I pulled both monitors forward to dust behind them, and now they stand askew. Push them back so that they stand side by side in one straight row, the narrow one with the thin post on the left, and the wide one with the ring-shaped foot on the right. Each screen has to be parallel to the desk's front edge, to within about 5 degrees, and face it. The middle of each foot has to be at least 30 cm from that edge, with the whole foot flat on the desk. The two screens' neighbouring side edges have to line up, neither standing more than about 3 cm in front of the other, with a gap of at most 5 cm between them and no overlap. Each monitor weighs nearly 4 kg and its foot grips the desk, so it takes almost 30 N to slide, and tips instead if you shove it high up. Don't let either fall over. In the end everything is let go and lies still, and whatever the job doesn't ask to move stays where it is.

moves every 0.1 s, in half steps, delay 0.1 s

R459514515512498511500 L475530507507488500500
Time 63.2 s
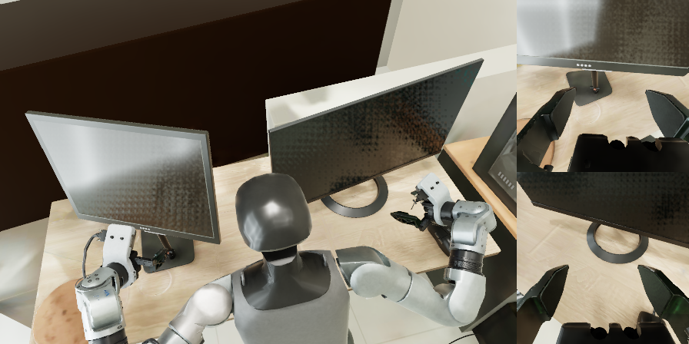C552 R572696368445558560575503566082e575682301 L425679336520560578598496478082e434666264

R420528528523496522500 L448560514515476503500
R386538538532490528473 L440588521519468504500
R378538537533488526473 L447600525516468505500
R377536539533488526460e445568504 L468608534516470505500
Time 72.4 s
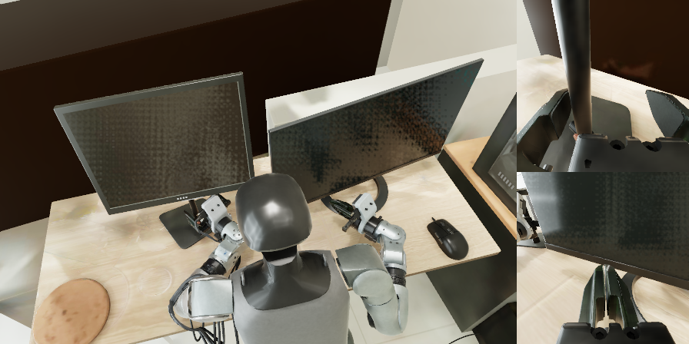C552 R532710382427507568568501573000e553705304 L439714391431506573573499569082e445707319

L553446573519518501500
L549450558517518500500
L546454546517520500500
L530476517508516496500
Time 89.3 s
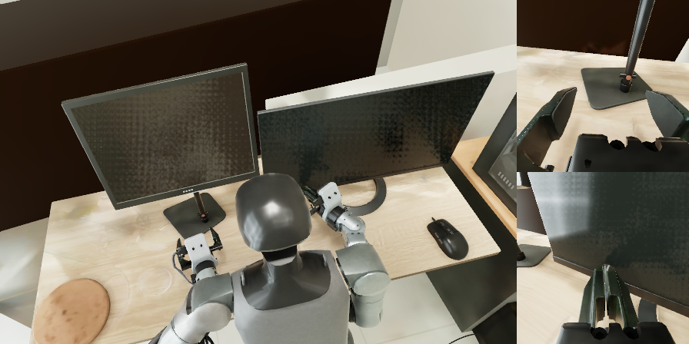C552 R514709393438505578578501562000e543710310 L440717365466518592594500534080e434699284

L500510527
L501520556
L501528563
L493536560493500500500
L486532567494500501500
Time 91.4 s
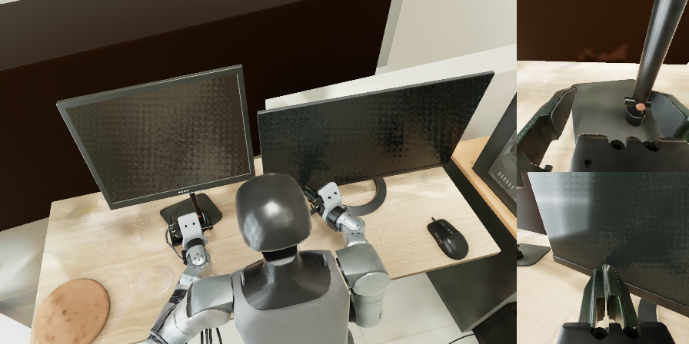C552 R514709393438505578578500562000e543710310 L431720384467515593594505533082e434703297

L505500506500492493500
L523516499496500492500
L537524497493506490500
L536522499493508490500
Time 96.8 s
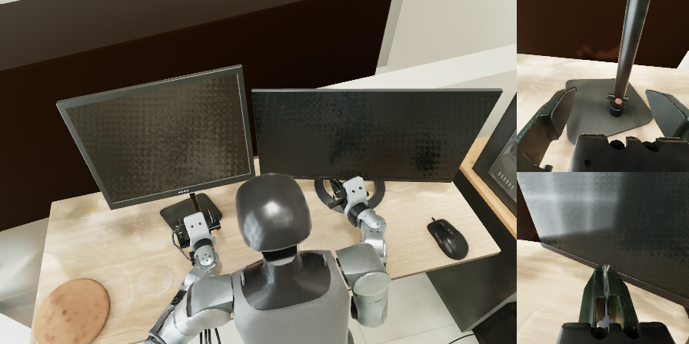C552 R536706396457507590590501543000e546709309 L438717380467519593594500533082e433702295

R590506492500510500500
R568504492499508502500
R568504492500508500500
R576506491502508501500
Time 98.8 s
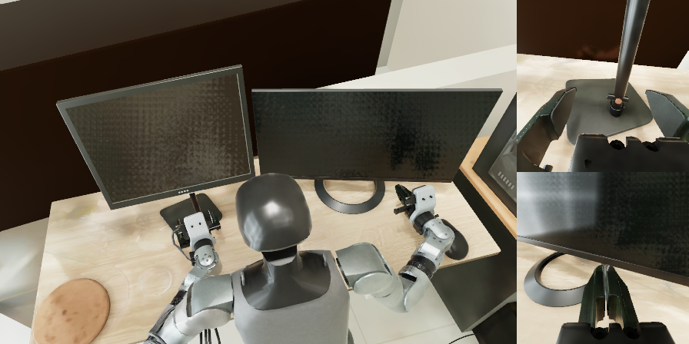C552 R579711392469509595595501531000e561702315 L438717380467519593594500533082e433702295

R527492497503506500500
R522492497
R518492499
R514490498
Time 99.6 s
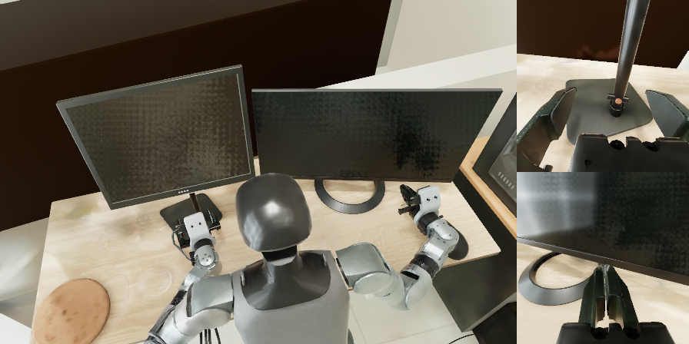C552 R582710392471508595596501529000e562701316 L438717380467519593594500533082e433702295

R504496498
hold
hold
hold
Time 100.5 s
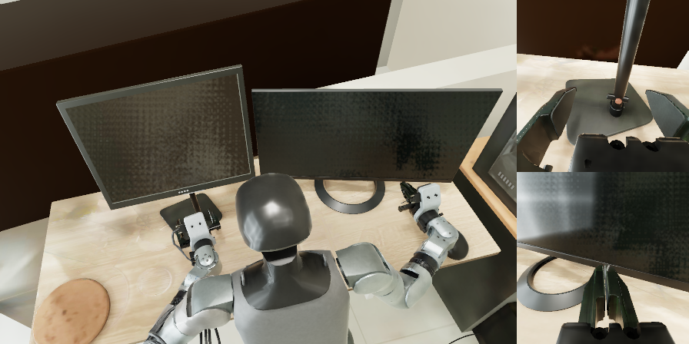C552 R582709395471506595596501529000e562701317 L438717380467519593594500533082e433702295

R501492526503500500500
R501490526504500498500
R501496526501506498500
R499500522500512497500
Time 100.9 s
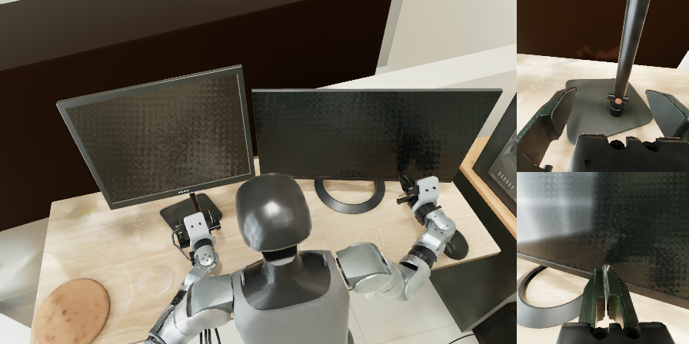C552 R582707399473504596596500527000e562701320 L438717380467519593594500533082e433702295

R498502523498516499500
R497502528500516500500
R498500533500518500500
R494500535500518500500
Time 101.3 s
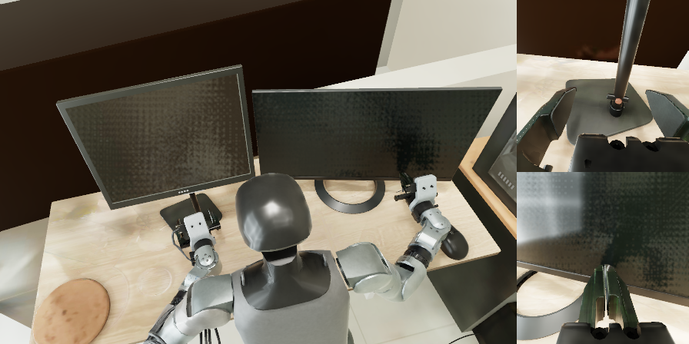C552 R584707402482503598598500518000e560702321 L438717380467519593594500533082e433702295

R491498533500516500500
R486498532500514500500
R485496531500512500500
R485496531500512500500
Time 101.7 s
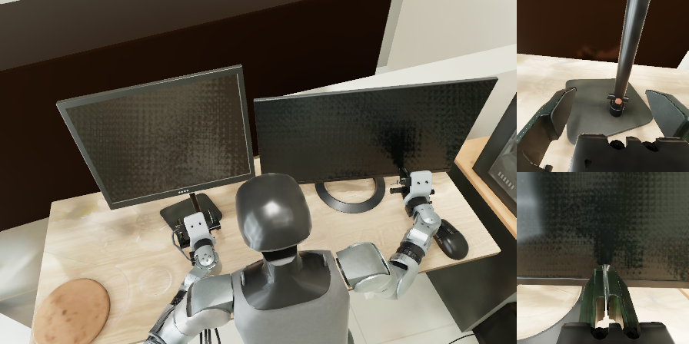C552 R584707406494504600600501506000e558703322 L438717380467519593594500533082e433702295

R483498530500512500500
R483496530500514500500
R483496523500508497500
R483498517
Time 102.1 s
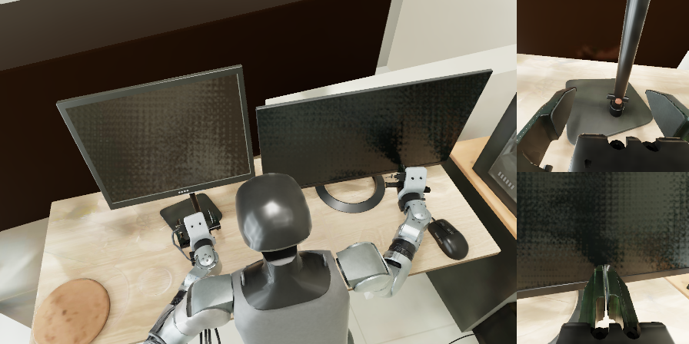C552 R584707409504504600600502496000e555704324 L438717380467519593594500533082e433702295

R494508498497500498500
R501518486493500500500
R502518484494502501500
R504484474
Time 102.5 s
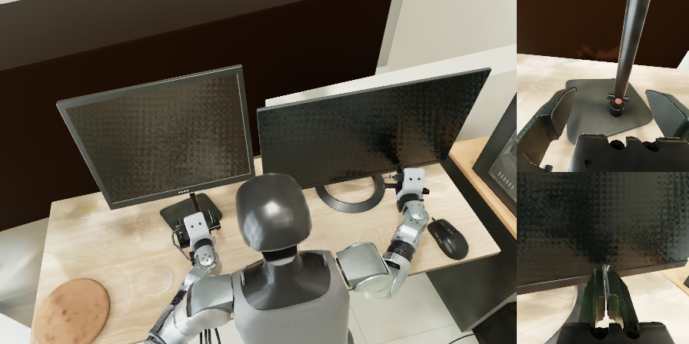C552 R585710407505508600600501495000e555705322 L438717380467519593594500533082e433702295

R504452461
R500454470
R494474491
R493494502
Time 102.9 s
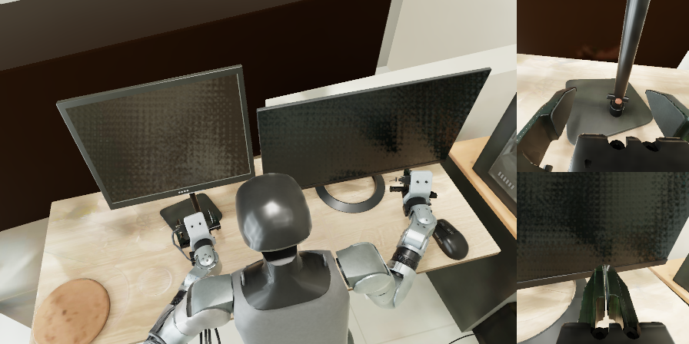C552 R586704402506508600600501494000e556705318 L438717380467519593594500533082e433702295

R496498502
R495498504
R495498504
R496500502
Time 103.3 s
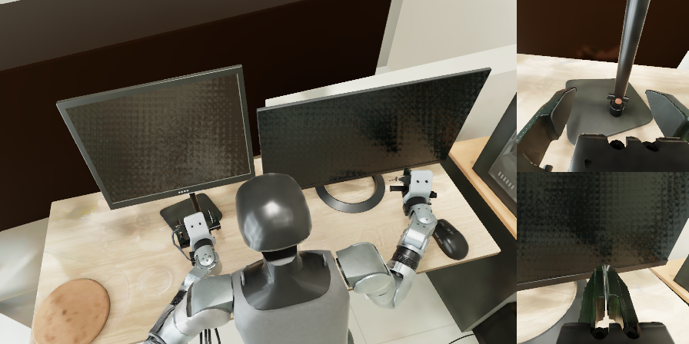C552 R586704402506508600600501494000e556705318 L438717380467519593594500533082e433702295

hold
hold
R507494480498498499527 L499498482
R518486459498498499527 L496496465
R527480440500500500540 L497492453
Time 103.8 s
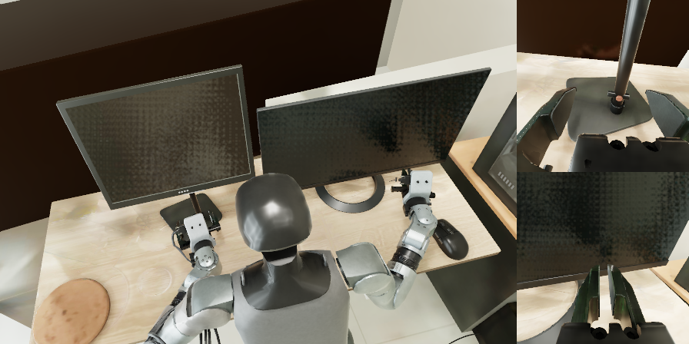C552 R586704399505509599600501495023e557705315 L438718377467520592594501533082e433701292

R530474438503502500531 L496484455
R530474438502500501540 L496484455
R530476438502500501532 L496484455
R521484458502502501518 L497486473
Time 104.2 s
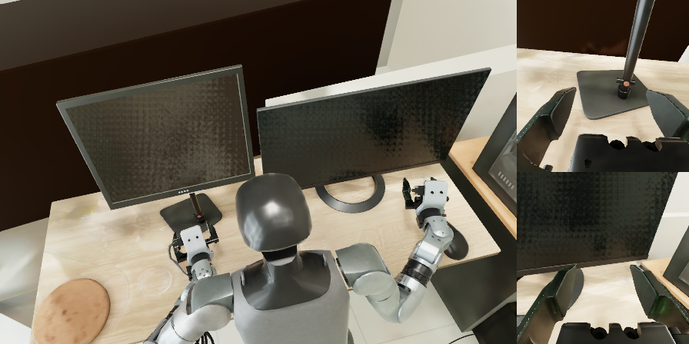C552 R591700388504509600600501496076e558704309 L437717368467520592594501534082e432698286

R513490479502502501505 L498488489
R506498492 L500492500
R506500495
R506500495
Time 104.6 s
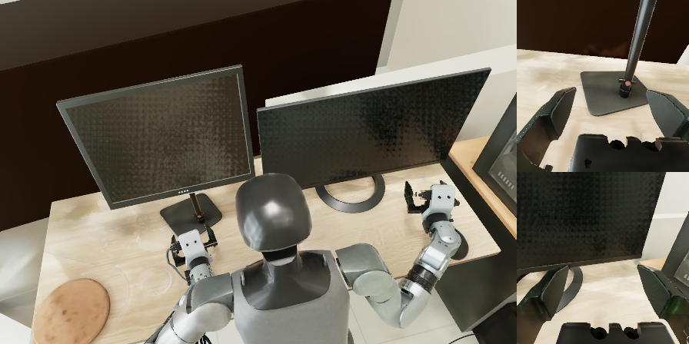C552 R592699386505507600600501495081e558703307 L436715367467519593594500534082e432696283

R506502495
R505500496
hold
hold
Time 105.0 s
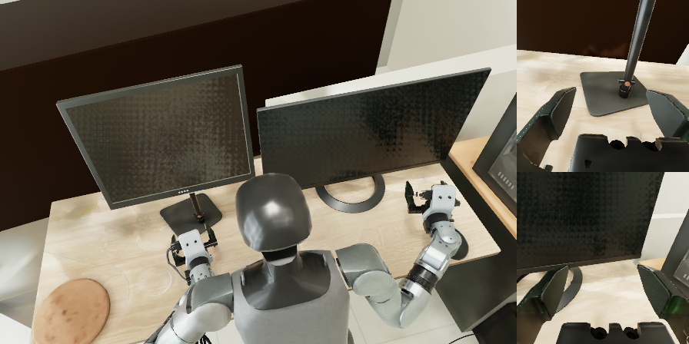C552 R592699386505507600600501495081e558703307 L437715367467518593594500533082e432696283

hold
hold
hold
hold
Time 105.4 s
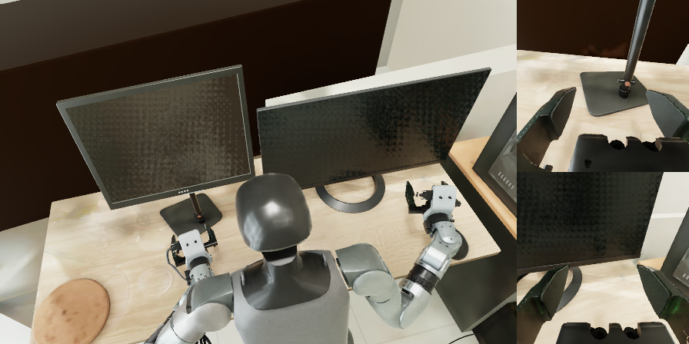C552 R593699386505508600600501495081e559703307 L437715367467518593594500533082e432696283

hold
hold
hold
hold
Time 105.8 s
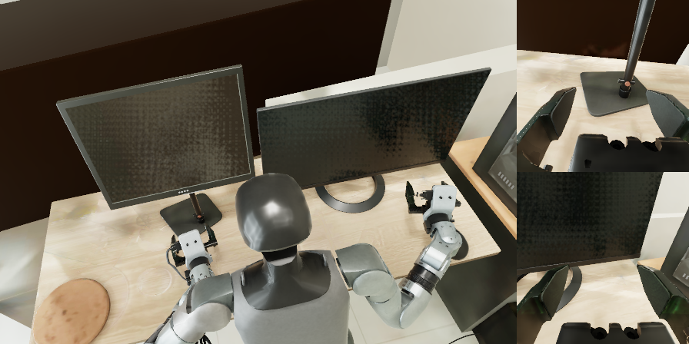C552 R593699386505508600600501495081e559703307 L437715367467518593594500533082e432696283

hold
hold
hold
hold
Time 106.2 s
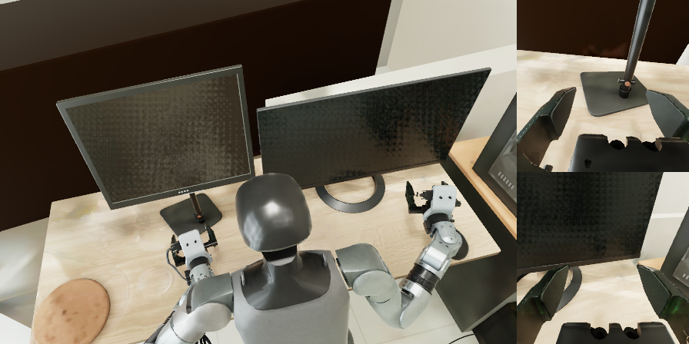C552 R593699386505507600600501495081e559703307 L437715367467518593594500533082e432696283

done
